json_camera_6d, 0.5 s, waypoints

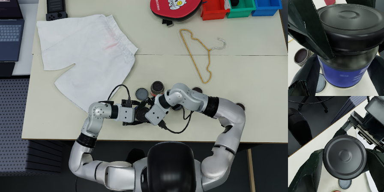R -1 68 943, -66 46 60, -67 -72 -18, 55. L -9 64 993, 88 7 47, -9 100 2, 58. Camera 1109, -1 -31 -95
{"right": {"position": [-0.001, 0.068, 0.943], "rotation": [-0.353, 0.520, -0.778, -0.668, -0.722, -0.180], "gripper": 0.055}, "left": {"position": [-0.009, 0.064, 0.993], "rotation": [0.468, 0.063, -0.881, -0.093, 0.995, 0.022], "gripper": 0.058}}

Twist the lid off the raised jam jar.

{"right": {"position": [0.008, 0.069, 0.928], "rotation": [-0.351, 0.521, -0.778, -0.673, -0.718, -0.176], "gripper": 0.014}, "left": {"position": [-0.010, 0.065, 0.992], "rotation": [0.462, 0.046, -0.886, -0.099, 0.995, 0.000], "gripper": 0.017}}
